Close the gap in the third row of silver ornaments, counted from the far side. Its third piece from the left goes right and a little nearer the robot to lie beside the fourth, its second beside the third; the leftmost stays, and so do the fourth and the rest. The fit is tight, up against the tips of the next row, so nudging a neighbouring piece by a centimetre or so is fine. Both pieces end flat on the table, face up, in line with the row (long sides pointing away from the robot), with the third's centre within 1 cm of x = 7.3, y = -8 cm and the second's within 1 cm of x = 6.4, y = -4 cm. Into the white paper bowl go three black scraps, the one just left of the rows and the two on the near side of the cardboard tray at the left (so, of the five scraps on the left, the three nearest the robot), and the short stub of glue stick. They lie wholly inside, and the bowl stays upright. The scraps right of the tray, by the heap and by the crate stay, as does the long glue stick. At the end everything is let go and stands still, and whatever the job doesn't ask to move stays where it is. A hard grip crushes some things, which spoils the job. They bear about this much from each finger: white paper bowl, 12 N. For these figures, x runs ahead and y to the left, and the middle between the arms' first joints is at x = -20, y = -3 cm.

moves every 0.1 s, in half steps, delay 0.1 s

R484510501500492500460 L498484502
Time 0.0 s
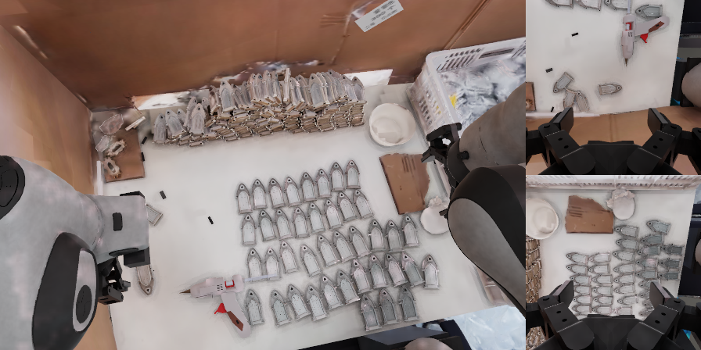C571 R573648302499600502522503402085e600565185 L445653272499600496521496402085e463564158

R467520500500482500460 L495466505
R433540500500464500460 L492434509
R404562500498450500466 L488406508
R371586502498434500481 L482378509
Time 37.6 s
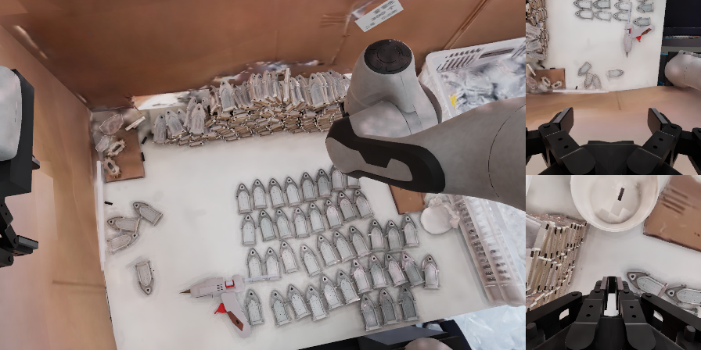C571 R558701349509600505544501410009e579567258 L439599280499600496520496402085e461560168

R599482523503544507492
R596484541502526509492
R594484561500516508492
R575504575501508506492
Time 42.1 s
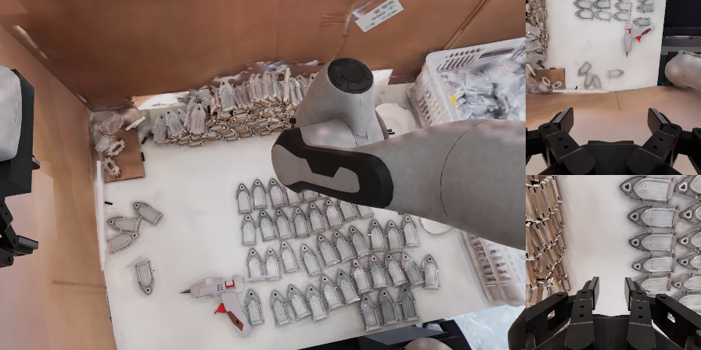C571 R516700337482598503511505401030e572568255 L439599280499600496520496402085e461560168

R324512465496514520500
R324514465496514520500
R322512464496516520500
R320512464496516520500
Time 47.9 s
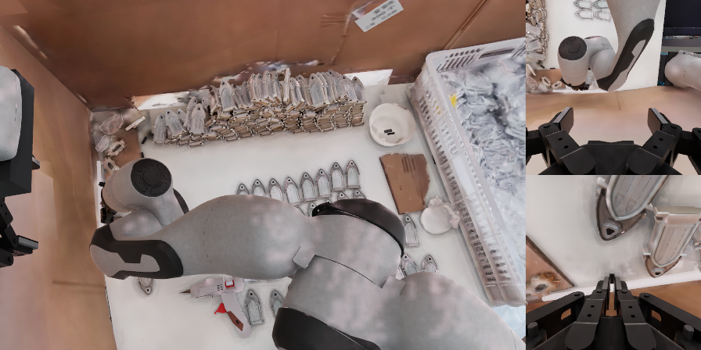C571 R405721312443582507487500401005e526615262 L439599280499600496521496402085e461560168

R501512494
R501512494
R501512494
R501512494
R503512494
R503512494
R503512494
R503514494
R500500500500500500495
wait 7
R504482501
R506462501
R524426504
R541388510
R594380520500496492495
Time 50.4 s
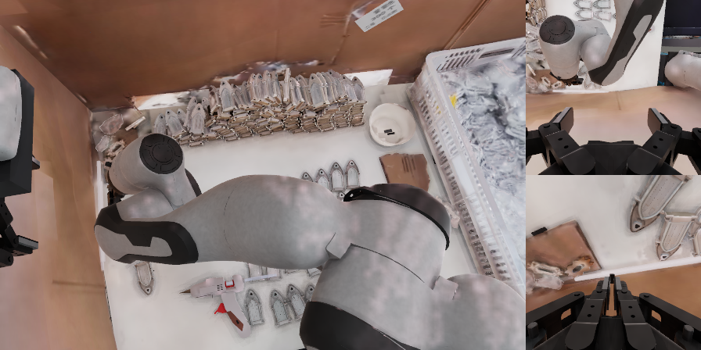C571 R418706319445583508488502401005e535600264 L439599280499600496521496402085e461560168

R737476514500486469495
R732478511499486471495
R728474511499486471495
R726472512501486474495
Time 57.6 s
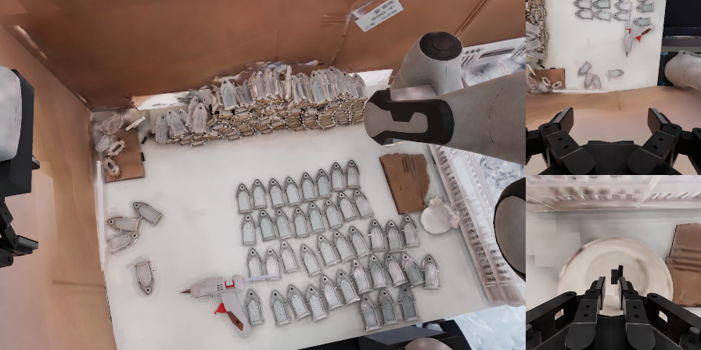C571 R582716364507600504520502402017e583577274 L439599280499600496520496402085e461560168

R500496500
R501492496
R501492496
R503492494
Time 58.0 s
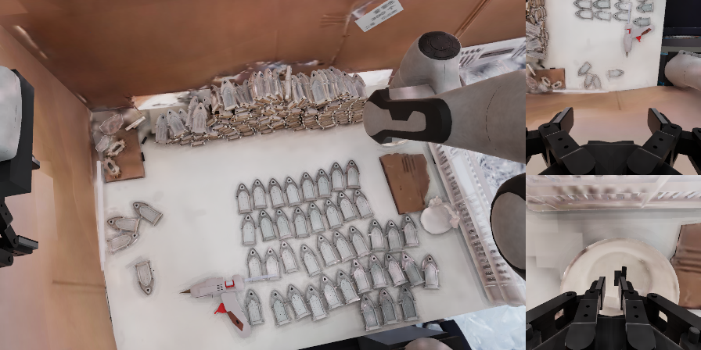C571 R582717365507600504520502402017e583578275 L439599280499600496520496402085e461560168

R503494494
R501494494
R501494494
R501494494
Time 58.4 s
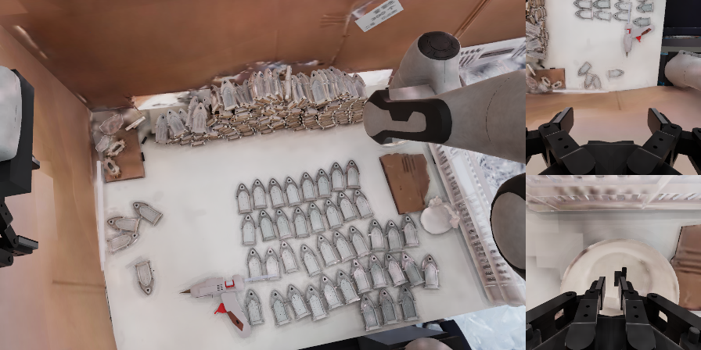C571 R583717365507600504521502402017e583578275 L439599280499600496520496402085e461560168

R501494494
R501494494
R501496494
R500498492
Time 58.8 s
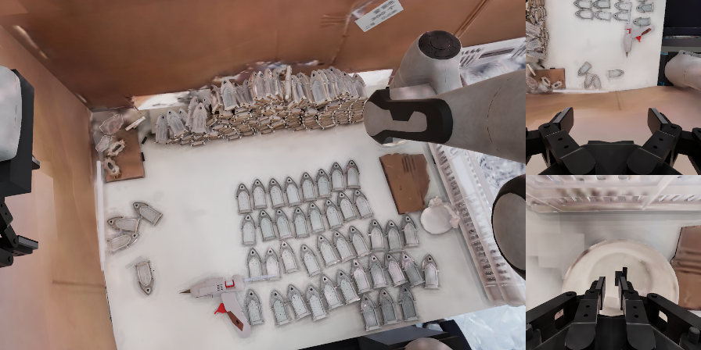C571 R583716365507600504521503402017e583578275 L439599280499600496520496402085e461560168

R499500494
hold
hold
hold
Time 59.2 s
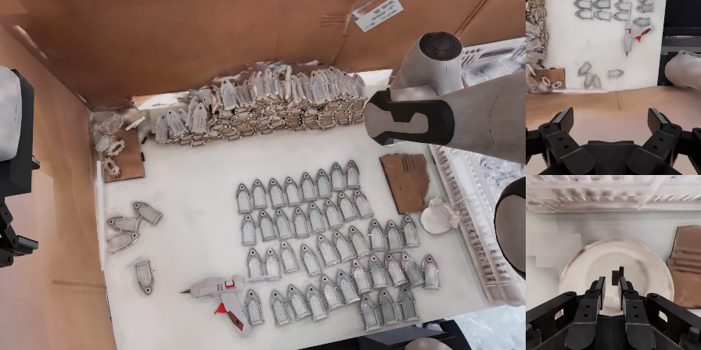C571 R583716364507600504521502402017e583577274 L439599280499600496520496402085e461560168

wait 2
R498480500
R499460496
R494422480
R489392463
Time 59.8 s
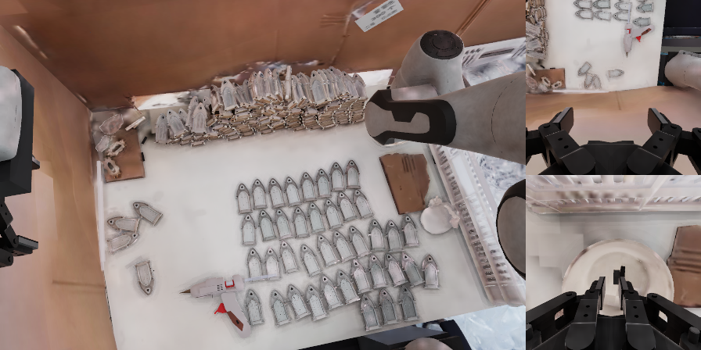C571 R583714364507600505521503402017e583576272 L439599280499600496520496402085e461560168

R450402421
R413424388
R372460370497500504524
R346486367495498507524
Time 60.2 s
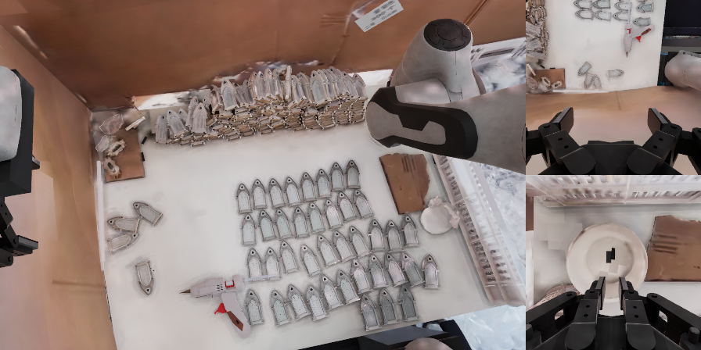C571 R576701357507600506520504402018e584568262 L439599280499600496520496402085e461560168

R336502379494498509522
R334506397494498509510
R334506412496498509500
R332506417496498511500
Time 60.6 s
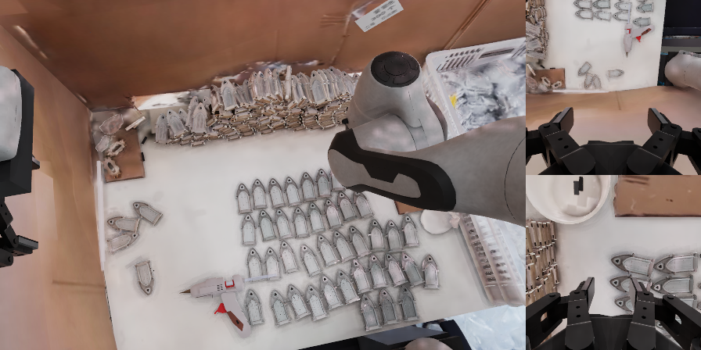C571 R551700338505600503522502402041e580564252 L439599280499600496520496402085e461560168

R330504419498500512500
R328504417495502513500
R327506416495502513500
R324506418493502513500
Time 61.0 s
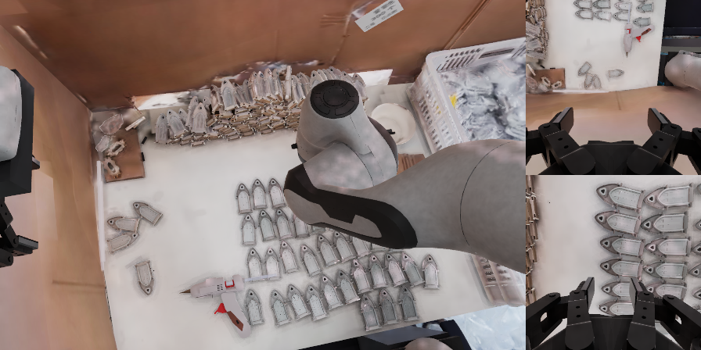C571 R526700325501600502524502403041e575564249 L439599280499600496520496402085e461560168

R323508422493502513500
R318512427493502513500
R314518430492500513500
R309524431492500513500
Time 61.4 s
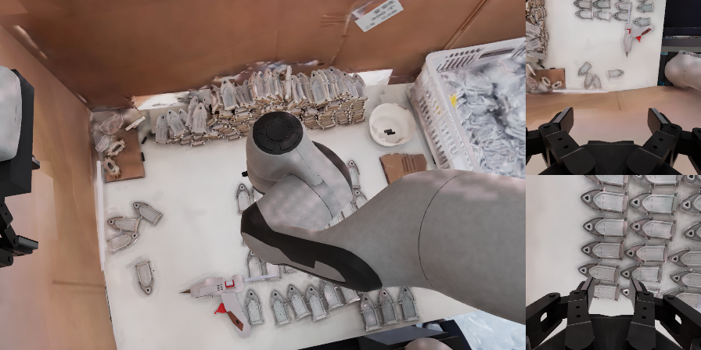C571 R501699311497600502525503403041e569564246 L439599280499600496520496402085e461560168

R307530431490502512500
R305532431490502512500
R304532428490502510500
R304530428490502510500
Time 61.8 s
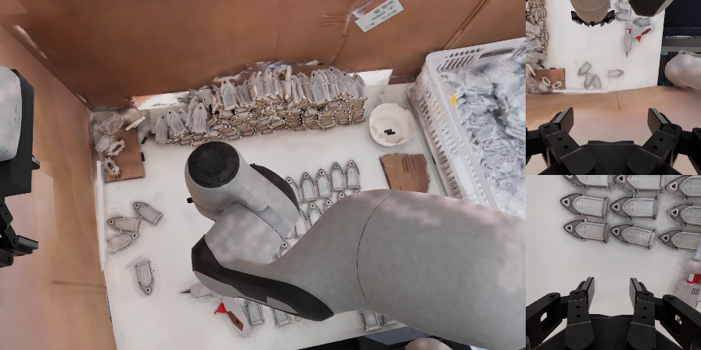C571 R476699299492600501526503404041e560568247 L439599280499600496520496402085e461560168

R304530426490500510500
R304532426488500510500
R314544430488500508500
R321558434489500506500
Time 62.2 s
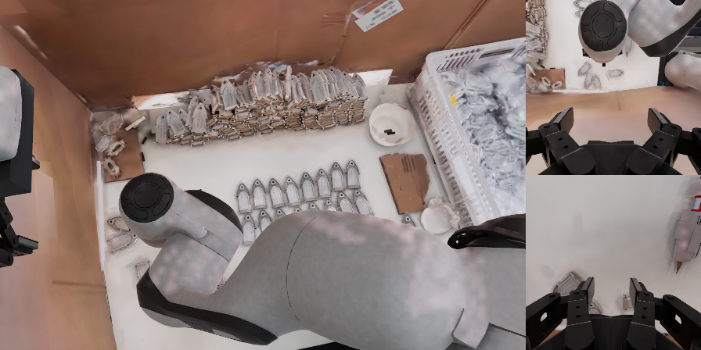C571 R450700286486599499527503404041e549575248 L439599280499600496520496402085e461560168

R351576449491500502500
R379588463492500500500
R414588482e426594523
R440582497
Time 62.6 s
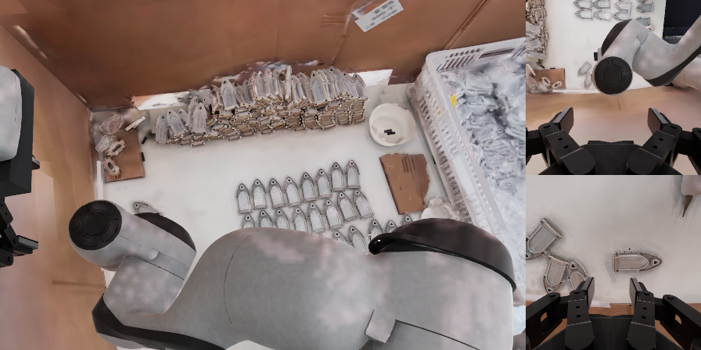C571 R430707276482598496527501404041e538585249 L439599280499600496520496402085e461560168

R460566505
R469550504
R475538503
R477532502
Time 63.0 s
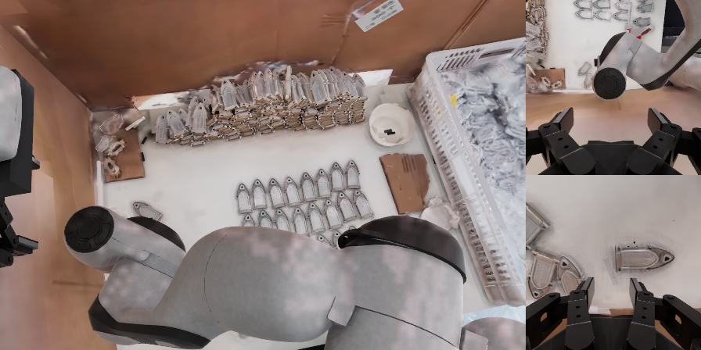C571 R426714275483598495527500404041e532592251 L439599280499600496520496402085e461560168

R480526500
R482524501
R482522501
R482522501
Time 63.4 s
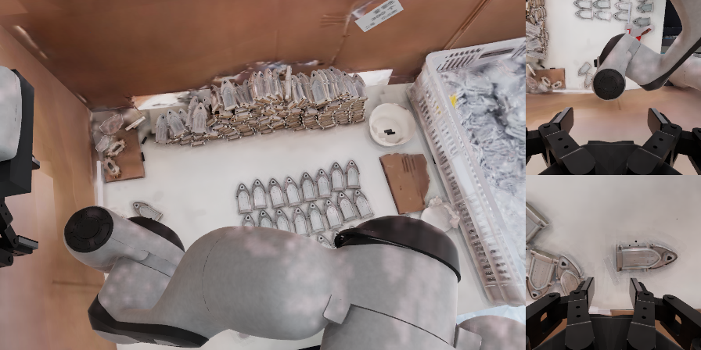C571 R425715275483598495527500404041e532593251 L439599280499600496520496402085e461560168

R484520501
R490518500
R496510501
hold
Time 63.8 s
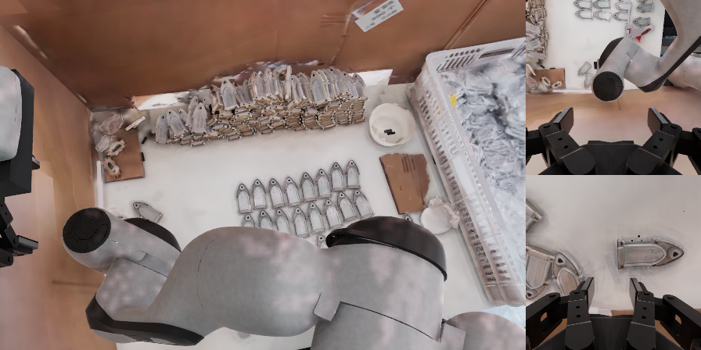C571 R423718275483598494527499404041e530596251 L439599280499600496520496402085e461560168

R504494503
R506492503
R506492501
R506494499
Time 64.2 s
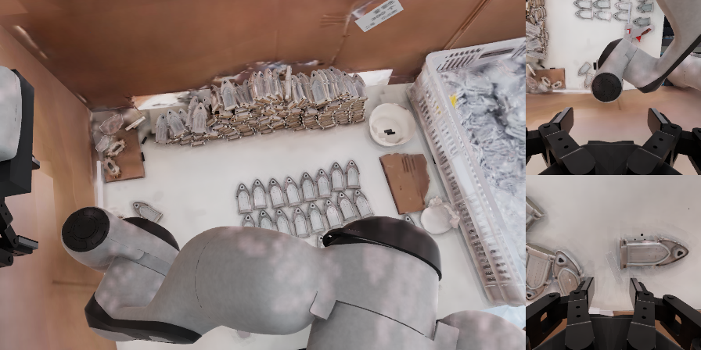C571 R422719276483598494527499404041e529597252 L439599280499600496520496402085e461560168

R507494497
R507494497
R507494497
R506494499
R506494499
R506496499
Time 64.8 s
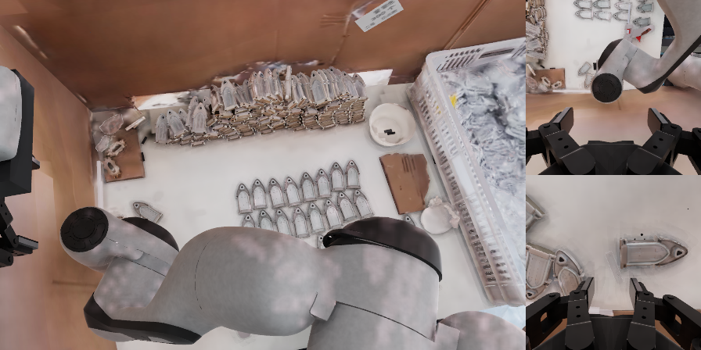C571 R422718276483598494527499404041e529597251 L439599280499600496520496402085e461560168

R507498497
R507502497
R504502499
hold
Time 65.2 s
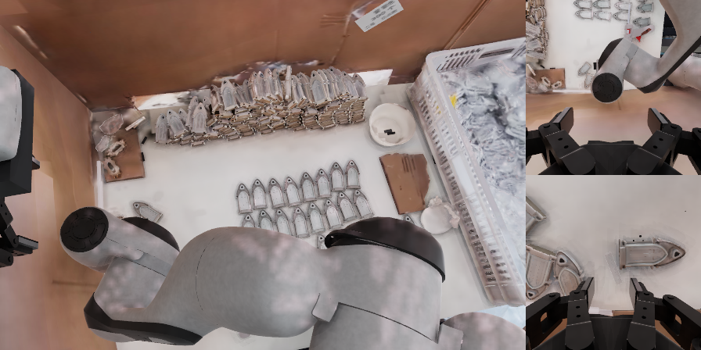C571 R423718276484599494527499404041e530596251 L439599280499600496520496402085e461560168

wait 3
R490502498
R486508497
R480512496
R478516496
R480522498
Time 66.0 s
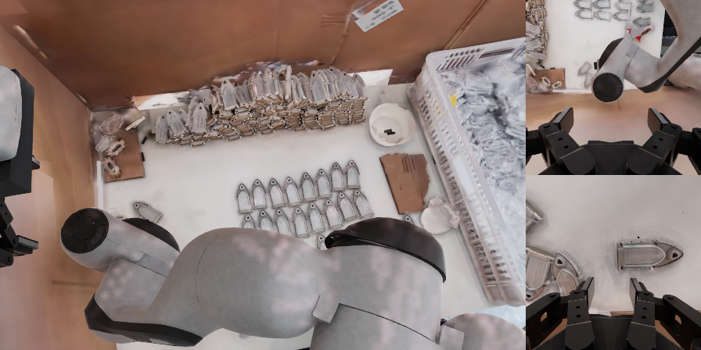C571 R423718275484599494527499404041e530596251 L439599280499600496520496402085e461560168

R482530501
R481534505
R481538505
R478538506
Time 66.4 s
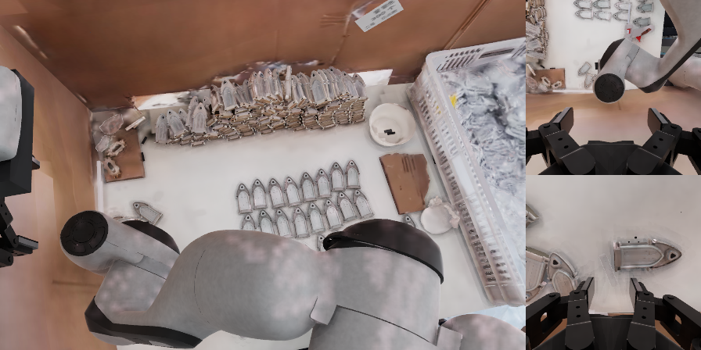C571 R424719274485599494527499404041e529596251 L439599280499600496520496402085e461560168

R477534506
R475532505
R475528505
R475526505
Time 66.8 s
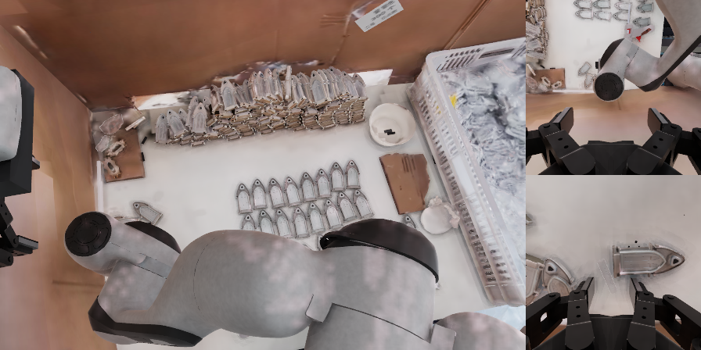C571 R424722274485599494527498404041e529597251 L439599280499600496520496402085e461560168

R475524505
R475524505501500504460
R475524505501500504460
R475526505501500504461
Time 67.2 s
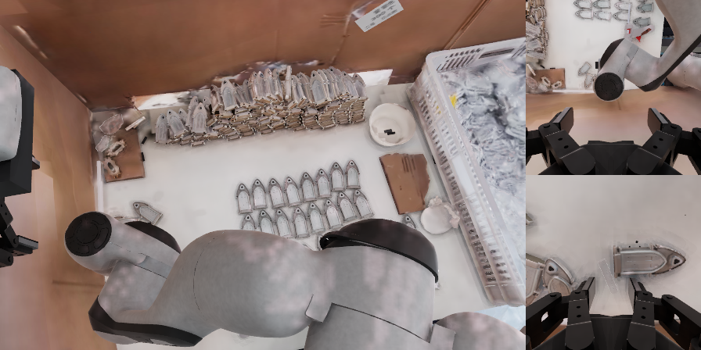C571 R424722275485599495527499404031e529598251 L439599280499600496520496402085e461560168

R476528496500500502476
R479528492500500502491
R479528492498500502493
R479528492498500502493
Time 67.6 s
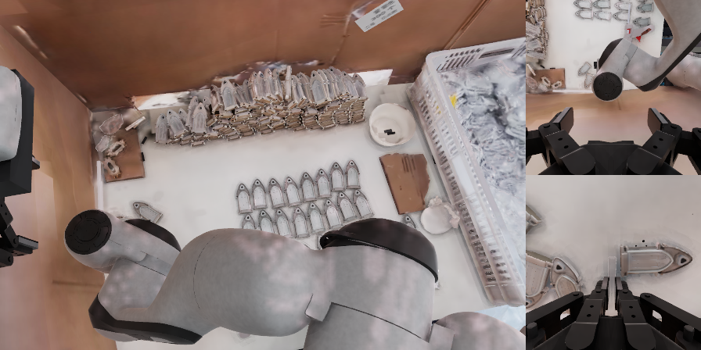C571 R424721276484599495527500404007e529597251 L439599280499600496520496402085e461560168

R479528492498500502493
R479528492
R479528492
R479528492
R479528492
R479528492
R479526492
R479526492
R479524492
R500500500500500500493
hold
R502498500
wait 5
R502480502
R503460505
R512420514
R522384523
R568380549
R611390572
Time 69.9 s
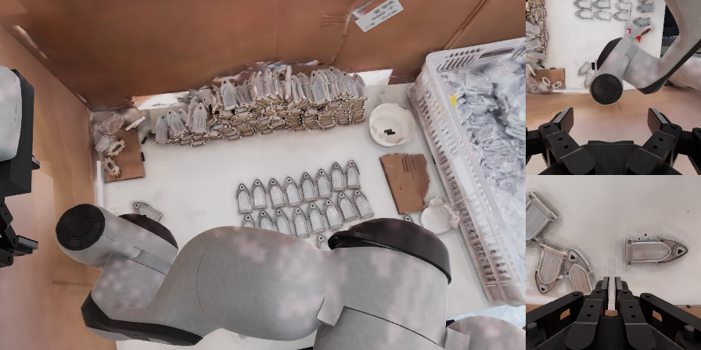C571 R423712279483599497526501404007e532593251 L439599280499600496520496402085e461560168

R650426587
R674458594494496499493
R680480591492496499493
R675488586491496502493
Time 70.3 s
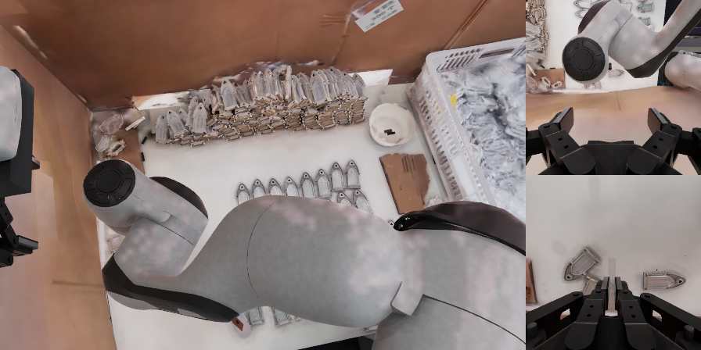C571 R442701294486599499525502403007e544582253 L439599280499600496520496402085e461560168

R666486580493496505493
R662484578495496505493
R661480573497496506493
R662480569497496507493
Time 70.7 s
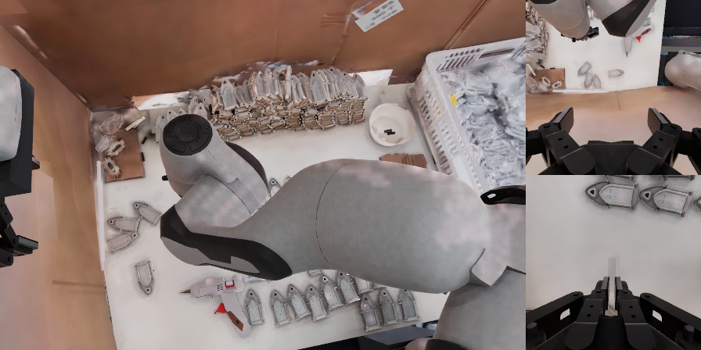C571 R468701310487599497525500403007e556574255 L439599280499600496520496402085e461560168

R665480562499496504493
R670482559500498500493
R673484553502500498493
R674486549502500498493
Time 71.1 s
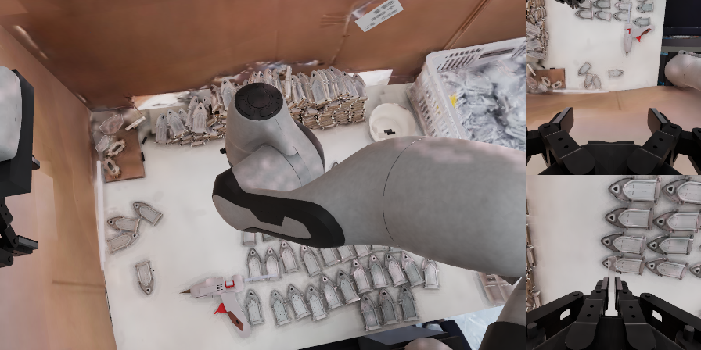C571 R494699322489599497525500403007e566569255 L439599280499600496520496402085e461560168

R675486543502500498493
R675488541503500496493
R677488542505500497493
R677488542505500497493
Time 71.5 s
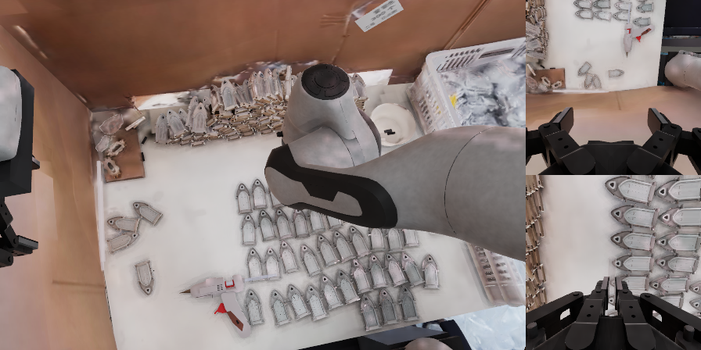C571 R521699331493600499522500402007e575566253 L439599280499600496520496402085e461560168

R677488544505498495493
R679490546507498495493
R675490552507498493493
R670492557508498491493
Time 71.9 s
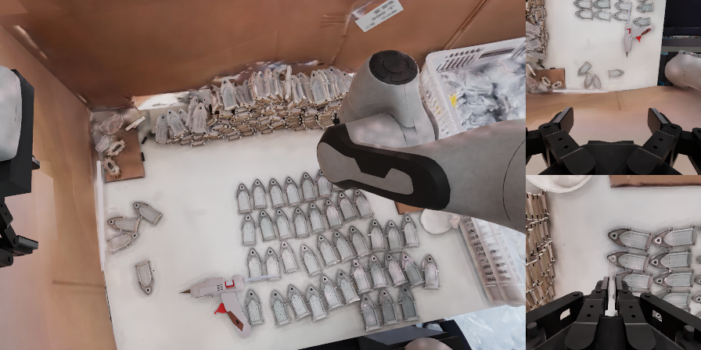C571 R549698338497600500519501402007e581564251 L439599280499600496520496402085e461560168

R649494563505496493493
R630496567505494495493
R595500587505494497493
R573506609502494498493
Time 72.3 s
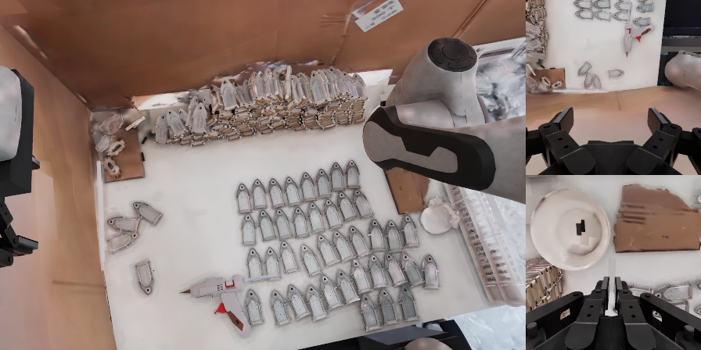C571 R572697346501600503517503402007e586564253 L439599280499600496520496402085e461560168

R545530618500492498493
R528554619498492500493
R513582590496492501493
R505598562494494501493
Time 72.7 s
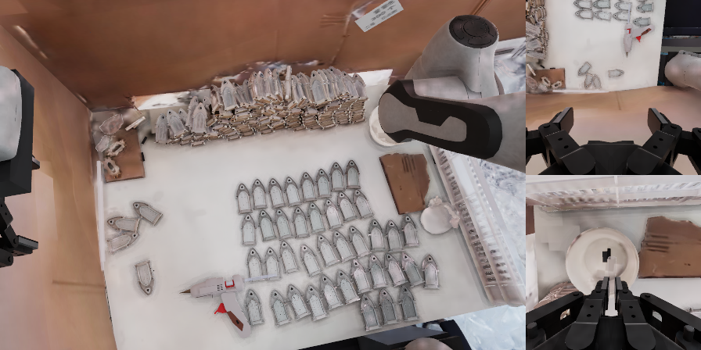C571 R581698359502600506518505402007e587567260 L439599280499600496520496402085e461560168

R497594538495494503493
R493580525499494504493
R492558521501496504493
R490542519501496506493
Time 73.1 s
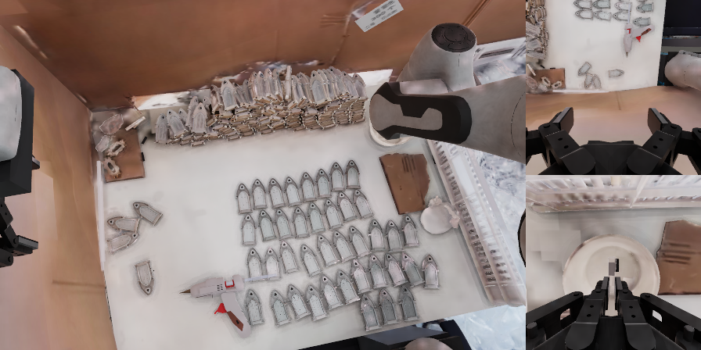C571 R582711362504600503519503402007e585574270 L439599280499600496520496402085e461560168

R490528519501496506493
R490520519501496506493
R492516521501496506514
R492514521501496506512
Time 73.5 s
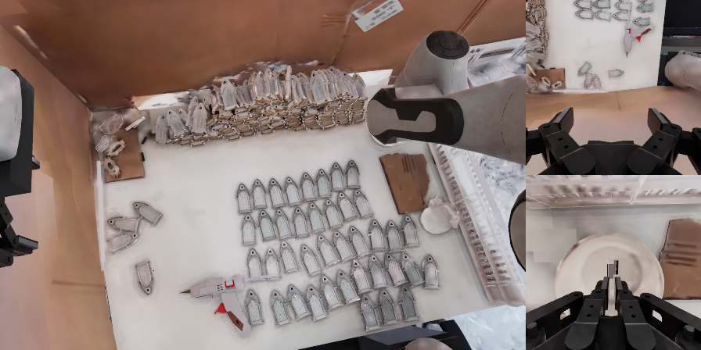C571 R582714362504600503519502402007e585576272 L439599280499600496520496402085e461560168

R492512521501496506512
R492512519501496506500
R492514519501496506500
R495512517501498506500
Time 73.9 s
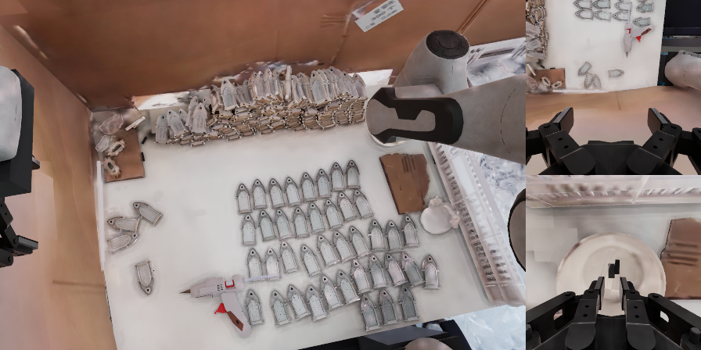C571 R581714363503600503520503402019e585576273 L439599280499600496520496402085e461560168

R497510514
R499506508
hold
hold
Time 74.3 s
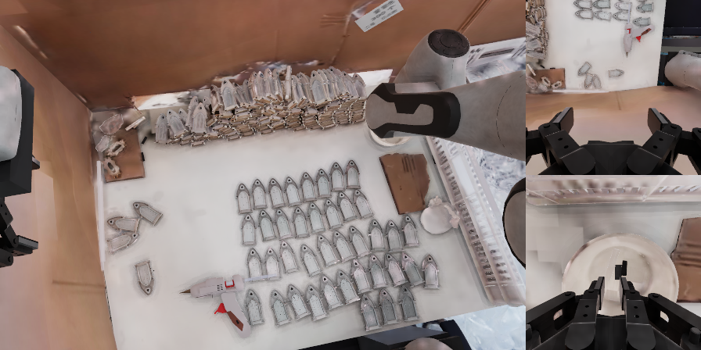C571 R581716365501600503520503402019e585578275 L438599280499600496520496402085e461560168

R498496498
R499496496
R501496496
R501496496
R501496496
R501496496
R501496496
R501496496
R501496496
R501496496
R501496496
R501496496
R501496496
R501496494
R501498494
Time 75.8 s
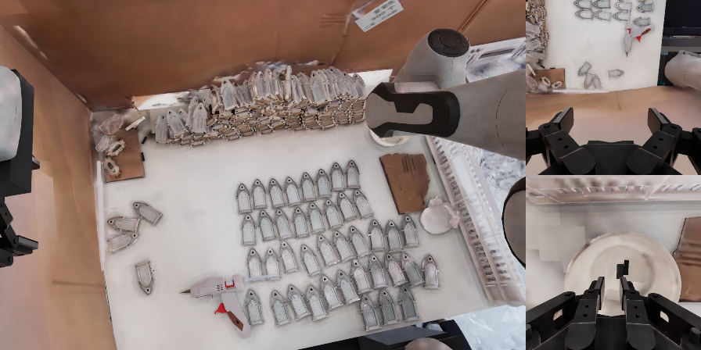C571 R581716365501600504520503402019e585578275 L438599280499600496520496402085e461560168

R501498496
hold
hold
hold
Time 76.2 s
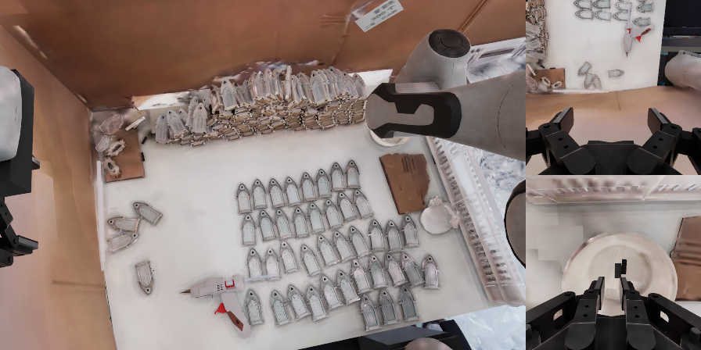C571 R581715364501600504520503402019e585577274 L438599280499600496520496402085e461560168

hold
R500484498
R501464496
R495428483
R492398468
R464406422
R439424381
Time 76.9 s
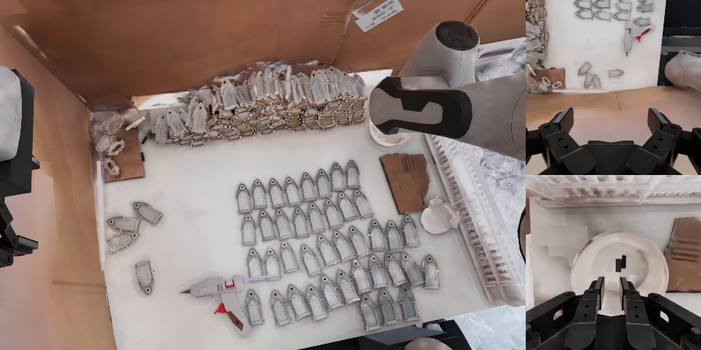C571 R580707364500600505520505402019e585573269 L438599280499600496520496402085e461560168

R413458347496510497481
R395486332494518497481
R389500334497524495483
R389504347499526496500
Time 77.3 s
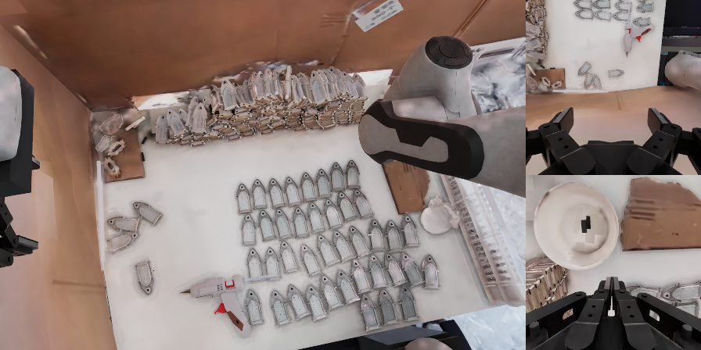C571 R567700344498600502516502401002e584565254 L438599280499600496520496402085e461560168

R391504357501528494500
R391502363501528496500
R391500365503528496499
R391500367503528496499
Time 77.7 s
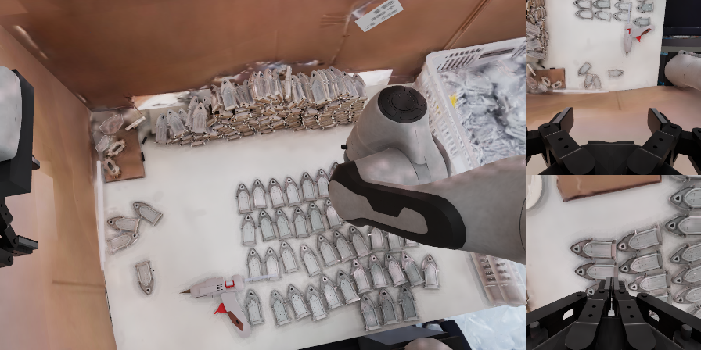C571 R548702321499600500502500400001e582561244 L438599280499600496520496402085e461560168

R391500367503528496499
R388500369503528496499
R395508378502528498499
R400516385502530498499
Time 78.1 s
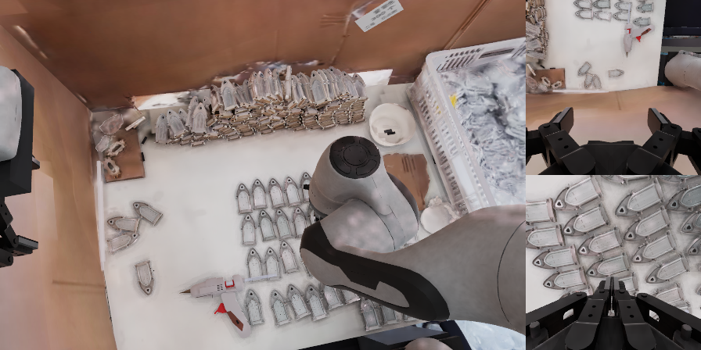C571 R531703300500600499488499401001e581559236 L438599280499600496520496402085e461560168

R419530411502522498499
R436542431502514500499
R457546459502508500499
R470552478
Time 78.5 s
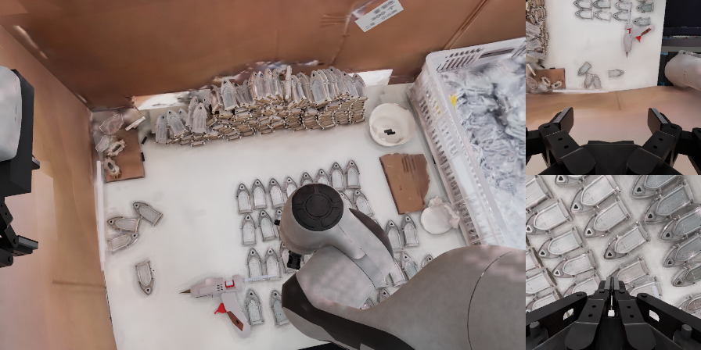C571 R520706285499600499479499402001e578559233 L438599280499600496520496402085e461560168

R477552492
R478546498
R480540500
R480532500
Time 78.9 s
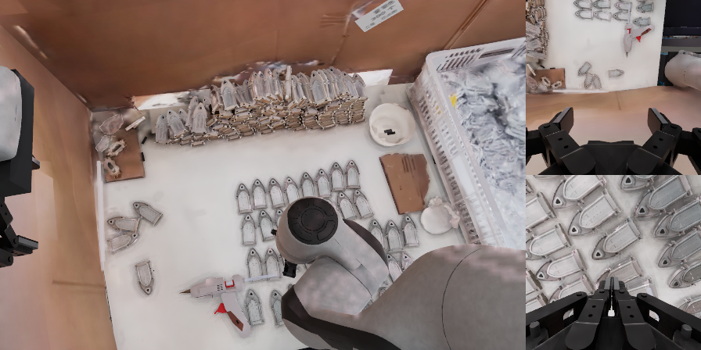C571 R518711282499600499477499403001e575560236 L438599280499600496520496402085e461560168

R479524504
R479518504
R478516506
R480514506
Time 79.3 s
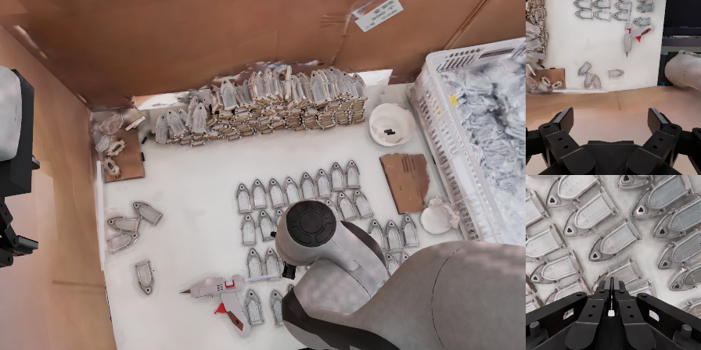C571 R518713282499600499477499403001e573561238 L438599280499600496520496402085e461560168

R480514506
R480514506
R480514506
R485512505
R491510504
